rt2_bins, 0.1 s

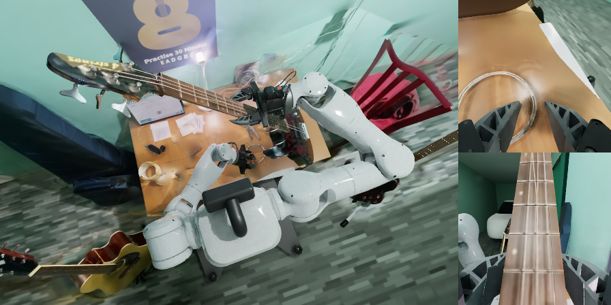R 302 -90 557, 6 100 -4, 100 -6 -1, 53. L 223 -188 13, -23 -64 -73, -94 34 0, 31. Camera 17 8 1245, 23 -7 -97, -31 -95 -1

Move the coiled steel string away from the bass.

0 128 128 128 128 128 128 215 128 128 127 128 128 128 157
